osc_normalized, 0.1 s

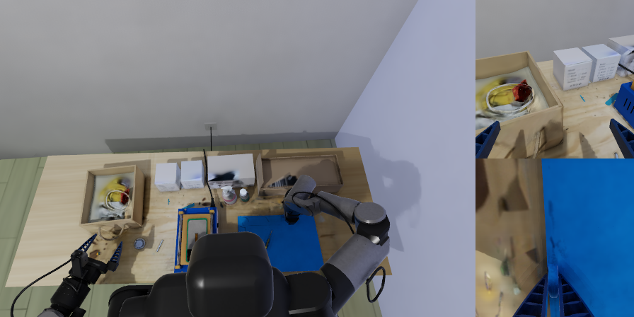R 334 -274 19, 0 0 -100, -100 5 0, 9. L 242 421 196, 91 -34 -25, -34 -94 3, 101. Camera 32 -46 1205, 45 -3 -89, -7 -100 -1

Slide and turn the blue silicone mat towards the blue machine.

[0.002, 0.002, -0.001, 0.000, 0.000, 0.000, 0.41, 0.000, 0.000, 0.000, 0.000, 0.000, 0.000, -1.00]
